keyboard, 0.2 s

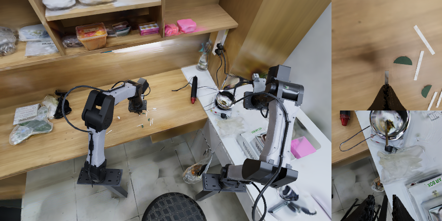R 371 595 431, 1 89 47, 100 3 -6, 20. L -136 876 555, 2 100 4, 100 -2 3, 2. Camera 917, 2 84 55, 100 -3 0

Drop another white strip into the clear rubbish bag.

L> a1 x2
